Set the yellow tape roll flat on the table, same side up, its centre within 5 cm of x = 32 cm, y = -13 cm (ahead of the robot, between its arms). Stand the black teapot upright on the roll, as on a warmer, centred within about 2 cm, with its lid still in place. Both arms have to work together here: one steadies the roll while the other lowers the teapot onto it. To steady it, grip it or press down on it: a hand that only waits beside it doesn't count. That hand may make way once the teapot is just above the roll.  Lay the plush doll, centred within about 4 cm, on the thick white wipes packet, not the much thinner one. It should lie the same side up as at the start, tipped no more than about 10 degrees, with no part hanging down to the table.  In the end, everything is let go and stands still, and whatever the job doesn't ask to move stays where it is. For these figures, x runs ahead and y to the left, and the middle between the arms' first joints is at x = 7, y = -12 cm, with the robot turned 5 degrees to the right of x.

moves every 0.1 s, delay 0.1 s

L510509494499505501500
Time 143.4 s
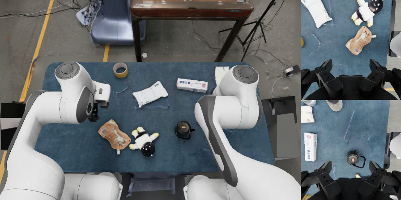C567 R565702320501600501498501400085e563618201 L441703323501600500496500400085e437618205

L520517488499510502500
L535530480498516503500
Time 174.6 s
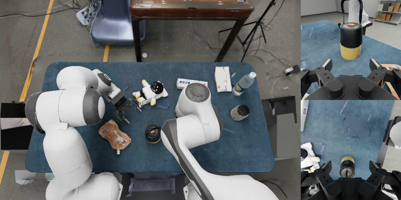C567 R532710309500600500518500402085e569620197 L478759329567542439433500426085e438634299

hold
hold
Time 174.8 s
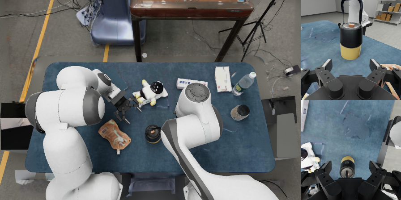C567 R532710309500600500518500402085e569620197 L478759329567542439433500426085e438634299

done
